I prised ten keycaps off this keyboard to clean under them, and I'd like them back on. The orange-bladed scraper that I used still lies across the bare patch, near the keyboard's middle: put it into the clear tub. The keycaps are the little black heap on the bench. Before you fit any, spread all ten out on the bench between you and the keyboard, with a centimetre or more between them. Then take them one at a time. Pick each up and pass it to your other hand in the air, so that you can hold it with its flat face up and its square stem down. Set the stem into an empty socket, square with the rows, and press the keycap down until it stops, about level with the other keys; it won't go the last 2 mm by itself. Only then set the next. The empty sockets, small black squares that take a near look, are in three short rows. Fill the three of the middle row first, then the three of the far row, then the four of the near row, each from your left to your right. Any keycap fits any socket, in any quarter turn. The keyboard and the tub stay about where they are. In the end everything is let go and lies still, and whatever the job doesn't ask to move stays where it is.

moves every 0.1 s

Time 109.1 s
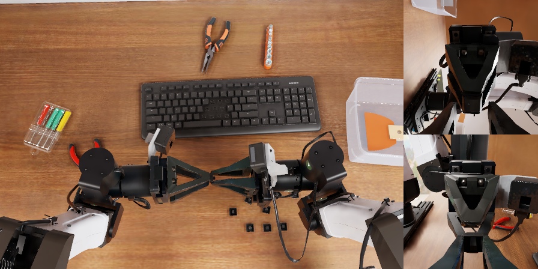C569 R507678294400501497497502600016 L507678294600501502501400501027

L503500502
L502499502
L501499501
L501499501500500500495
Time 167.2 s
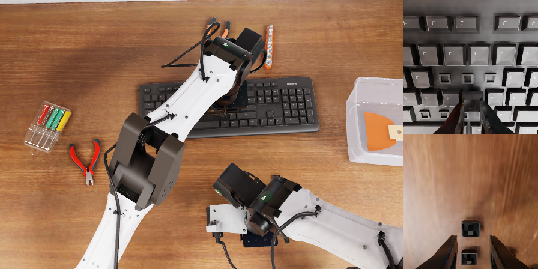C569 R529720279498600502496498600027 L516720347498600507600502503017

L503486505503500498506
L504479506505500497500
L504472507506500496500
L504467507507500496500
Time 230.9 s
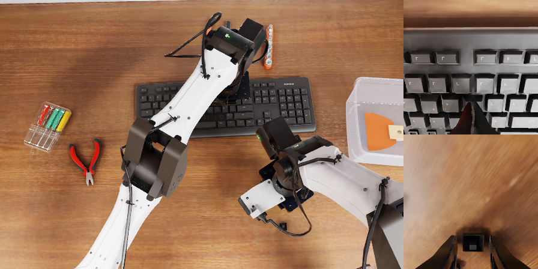C569 R545725296501600499443501582027 L517720352498600508600502503000

L501505499
L501505499
L501505499
L500505499
L501505499
L501505499
L501505499
R500500500499500500485 L502490502501500498490
R500500500499500500485 L503476504504500497500
R499500501500500500493 L505469506505500496500
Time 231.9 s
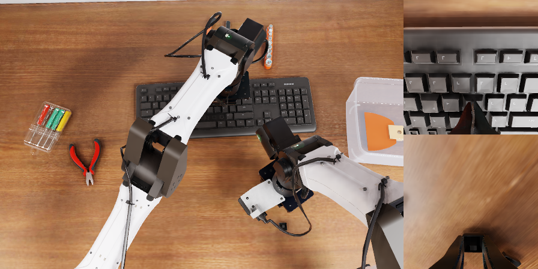C569 R546725296501600499443502582016 L517719352498600507600502503000

L506456506508500493527
L507447507512500490527
L502450494509500484516
R499499501500500500507 L500446486508500477500
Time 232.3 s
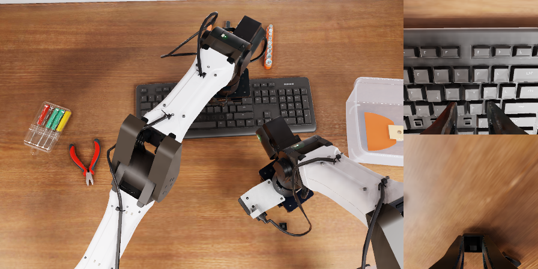C569 R546725296501600499443502582016 L517715352502599513600498503026

R496492509503500502500 L497449478505500472500
R492484517507500504500 L495456474503500471500
R489475516506500505500 L497464471501501470500
R489469511504501506500 L500466470501502470500
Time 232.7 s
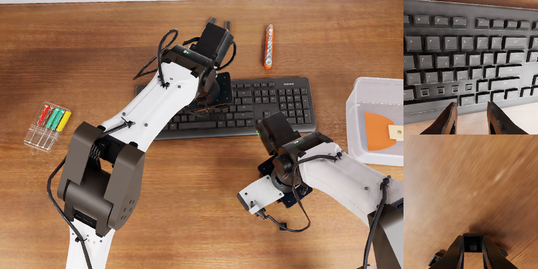C569 R544723299500600500443500583016 L513707344529594518595469506026

R486468506501503513500 L501464470501502469500
R483470505499505519500 L502462470502502469500
R479472502497506523500 L502460470502502468500
R476472499495505526500 L502461470502503468500
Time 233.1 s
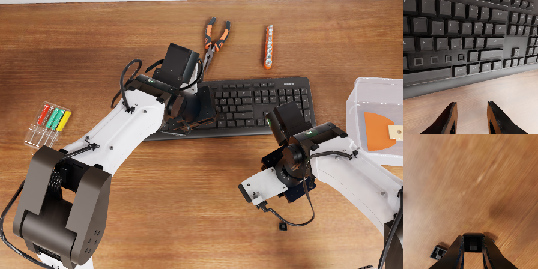C569 R542716299486599497449495586016 L510703335553582520583445505026

R473471498495505527500 L501462469501503468500
R472469498495505528500 L501462469501503469500
R472468498495505528500 L501462469501503469500
R472467498495505528500 L501462469501503468500
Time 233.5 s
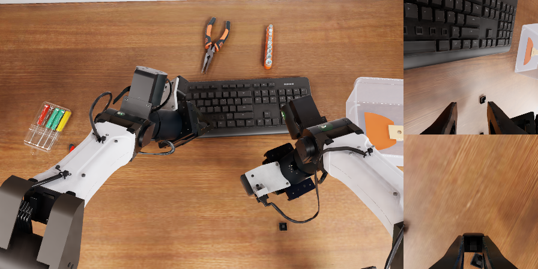C569 R536711298463592491457492590016 L507698327573564522565424504026

R472466498495505529500 L500463469500504468500
R472465497494506529500 L500465469499504469500
R473464497494506529500 L500466469499505469500
R473464496493506528500 L499467469499505469500
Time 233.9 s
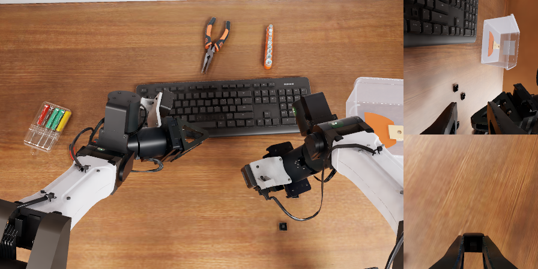C569 R529705297441580488465489593016 L505693320589539526540408500026

R474465495493507528500 L496468464497507471500
R475465495492507528500 L494470459494509474500
R479468493492507526500 L492469455494512479500
R481472492492506524500 L490469453494515483500
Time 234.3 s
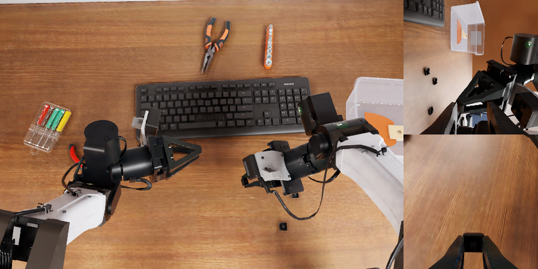C569 R523698297423563487474488596016 L502688309596517522517401501026

R483474492493505522500 L489468453497517485500
R483472491492505523500 L495469457499517487500
R482469490490506525500 L502474459499518488500
R482467489489506526500 L511481472498514492500
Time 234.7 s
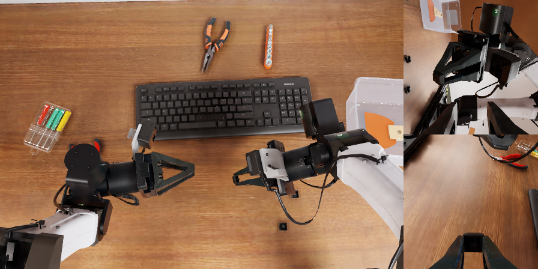C569 R518693297411546491482485597016 L500679298599502511503400494026

R482466488486506527500 L518493483491510497500
R482468485483505527500 L515497490492507499500
R484471481478503526500 L509495495498504499500
R489480477474500517500 L504494499
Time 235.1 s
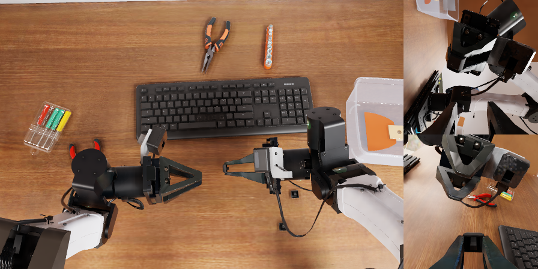C569 R513684299402518500495476597016 L503680295600501505501400502026

R491488476468498510500 L504494499
R490490482476498507500 L503494499
R490492486480498506500 L503494499502502499500
R491498487480499504500 L503494499
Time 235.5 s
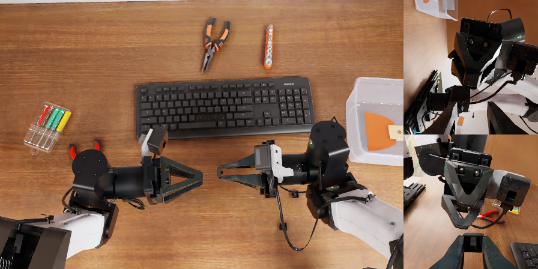C569 R510679297400508498497485599016 L504679295600501505501400502026

R492500489482499504500 L502495500
R492499491484500503500 L501496500
R492501494484501503500 L500496501
R493500495487501502500 L500496502
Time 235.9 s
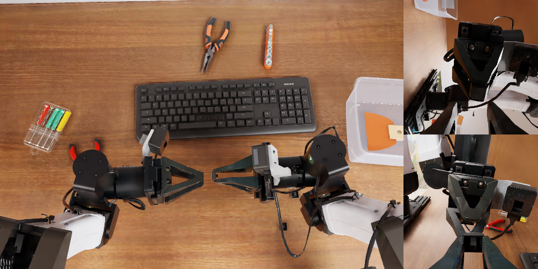C569 R507678295400501496496493600016 L504679294600501504501400503026

R496503496488501500500 L500496502
R498502497492501500500 L500496502
R498500497496501500500 L500497501
R498501496496501500500 L500498501
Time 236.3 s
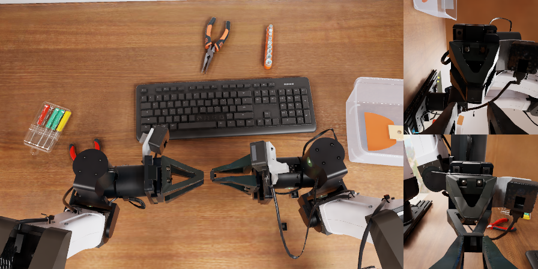C569 R507678295400501496496500600016 L504679295600501504501400502026

R499501496497500500500
R500500497
R500498498
hold
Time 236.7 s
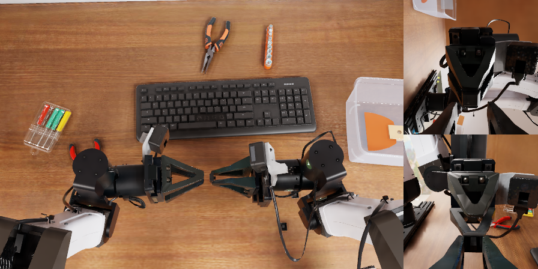C569 R507678294400501496496503600016 L504678295600501504501400502026

hold
R500498500
hold
hold
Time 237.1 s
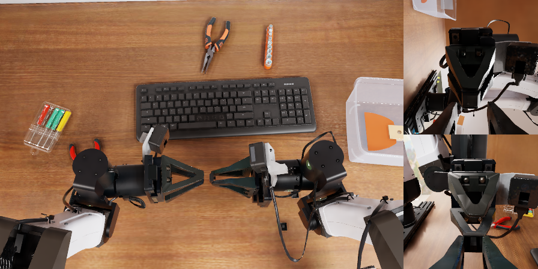C569 R507678294400501496496503600016 L504678295600501504501400501026

hold
L503500499
L506500499
L508500500
L508500501
L508501503
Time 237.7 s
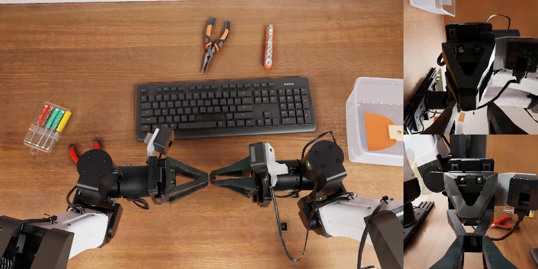C569 R507678294400501496496503600016 L506678294600500502500400500026

L506502503
L503502504
L501503504
L501503504
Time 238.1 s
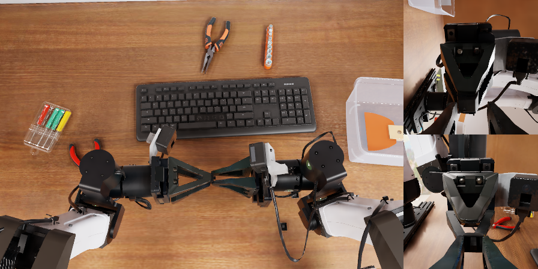C569 R507678294400500496496502600016 L507677294600500502500400500026

L501503504498498501495
L501503504498498501495
L501503502499499501494
L501502501500499500494
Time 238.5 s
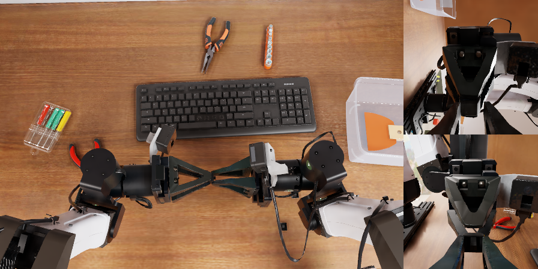C569 R507678294400500496496502600016 L507678295600501503501400501019

L501502500500500500494
L500501500500500500494
L500501500500500500494
L500501500500500500494
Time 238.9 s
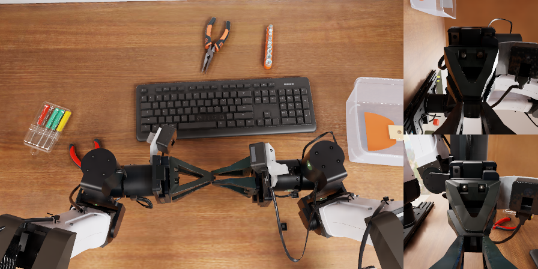C569 R507678294400500497497502600016 L507678295600501503501400501015

L500501500500500500495
L500501500500500500507
hold
hold
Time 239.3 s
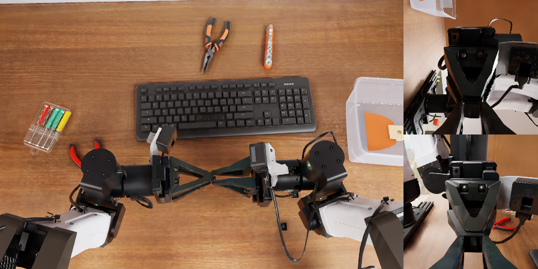C569 R507678294400500497497501600016 L507678295600501503501400501015

hold
hold
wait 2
R500500500499500500514
R500500500499500500511
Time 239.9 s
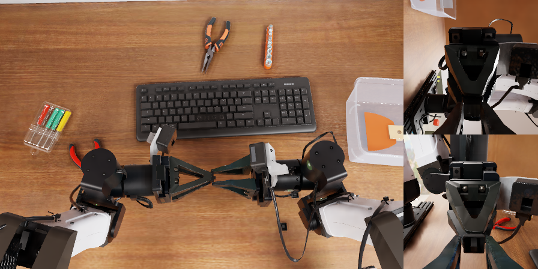C569 R507678294400500497497501600024 L507678295600501503501400501015

R500500500499500500505
hold
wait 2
R508502501500500498500 L494501502500500503500
R517504502500500496500 L488504505500500507500
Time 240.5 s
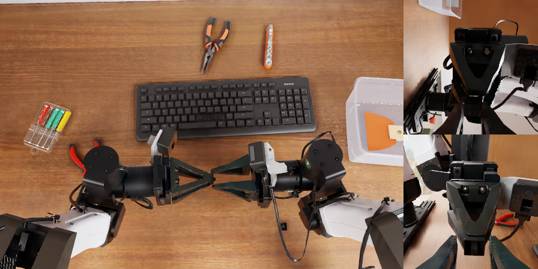C569 R508680294400503497497509600027 L507682295600505503505401511015

R521504503505500491500 L489502514507500512500
R520502504512499486500 L492497522516501516500
R518498506525496485500 L495496528523502518500
R517497513534495484500 L496499533526502519500
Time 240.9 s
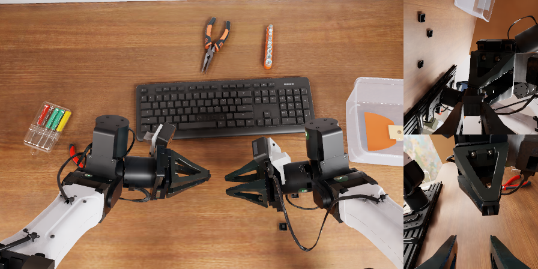C569 R514686293403523494501527596027 L506685299597525500525405519015

R517504517535495482500 L496504535524502521500
R518511517530495480500 L496513535517501523500
R519516517524496478500 L495516534514501524500
R520520516518497477500 L497517532511501525500
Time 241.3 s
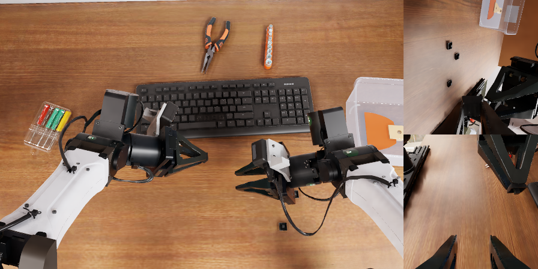C569 R519689296411545496500508600027 L505689308588548503547412508015

R521520515514498476500 L497517531509501525500
R522521515511498475500 L497517531507500525500
R522521514509499474500 L496518532506500526500
R522521513508499474500 L495518531504499526500
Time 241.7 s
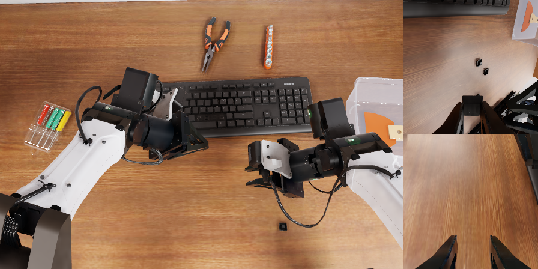C569 R525696299425566500500500600027 L505694317572569504569428504015

R523521512506500474500 L494519531504499526500
R522520511505500474500 L493519531503498526500
R522520511505500474500 L493518531503498526500
R523520511505500474500 L493518531503498526500
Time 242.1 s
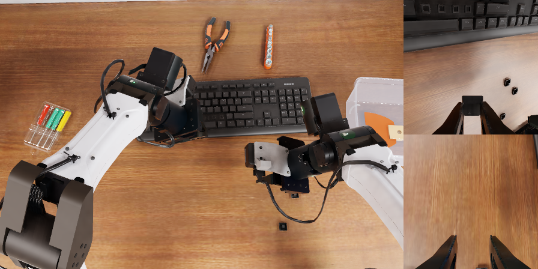C569 R532702302445584503499496600027 L505700325551586504586449503015

R523520510504500473500 L493518531503498527500
R524519509503501473500 L492518531503498527500
R524518510503501473500 L492518531503498527500
R525518511503502473500 L491517531502497527500
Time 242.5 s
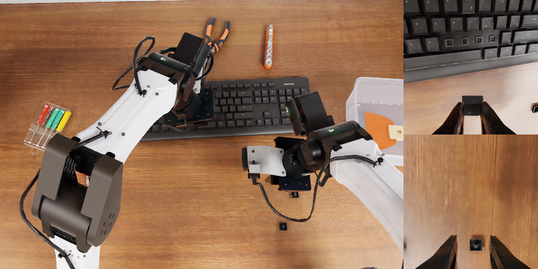C569 R538709304470595505497494600027 L505706334527596504596473501015

R523518510503502473500 L491517529503496526500
R521516509503502475500 L491517526503496525500
R516510507503502481500 L491512518503496519500
R512509506501502488500 L492512513503496512500
